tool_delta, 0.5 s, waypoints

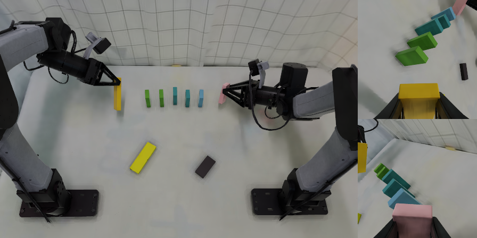R 166 658 416, -89 29 36, 46 56 69, 30. L -178 615 415, 79 61 -2, 51 -68 -53, 30. Camera 738, 2 90 43, 100 -2 0

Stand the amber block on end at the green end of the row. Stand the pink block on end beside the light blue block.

R513493499532498458470 L506511499488515557470
